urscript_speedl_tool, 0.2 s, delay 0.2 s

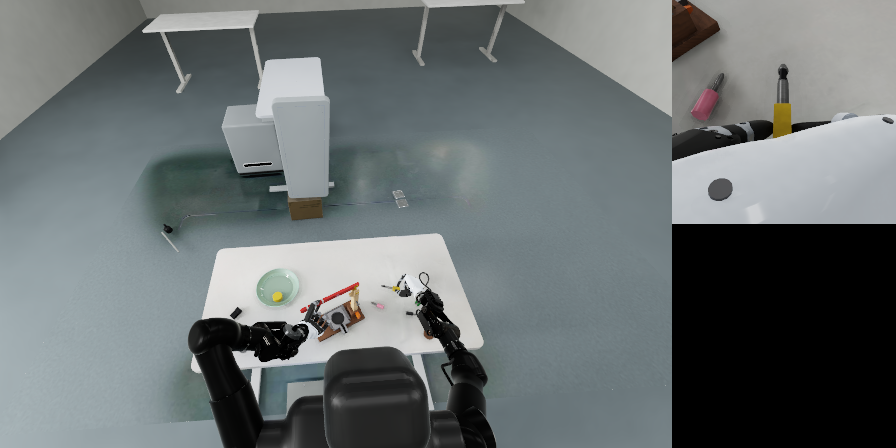R 244 1179 620, -75 61 27, 34 1 94, 11, tips -26 121 183, -32 159 204, -38 125 157, -59 130 148, -79 136 140. L -85 993 466, 31 0 95, 0 100 0, 19, tips 10 119 196, 12 172 203, 23 127 151, 45 133 146, 66 138 140. Camera 1238, -2 76 65, 100 2 0

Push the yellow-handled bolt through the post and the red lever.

speedl(in_tool([0.121, -0.025, 0.025, 0.08, 0.28, 0.05]), a=5) # right
rq_move(255) # right
set_thumb([0.000, 0.000, 0.000]) # right
set_index([0.000, 0.000, 0.000]) # right
set_middle([0.000, 0.000, 0.000]) # right
set_ring([0.000, 0.000, 0.000]) # right
set_little([0.000, 0.000, 0.000]) # right
speedl(in_tool([0.000, 0.000, 0.000, 0.00, 0.00, 0.00]), a=5) # left
rq_move(255) # left
set_thumb([0.000, 0.000, 0.000]) # left
set_index([0.000, 0.000, 0.000]) # left
set_middle([0.000, 0.000, 0.000]) # left
set_ring([0.000, 0.000, 0.000]) # left
set_little([0.000, 0.000, 0.000]) # left
